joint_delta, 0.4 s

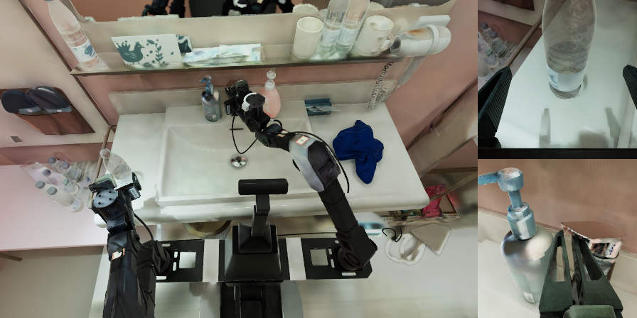R joints 40 135 -110 -24 -13 1, 514 77 231, 87 48 -4, 48 -87 1, 6. L joints 24 44 -16 -11 3 0, 194 425 164, 85 41 -34, 44 -90 -1, 94. Camera -152 41 879, 51 1 -86, -1 -100 -1

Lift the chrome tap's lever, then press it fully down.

R513477555448486498499 L500499499501500500501
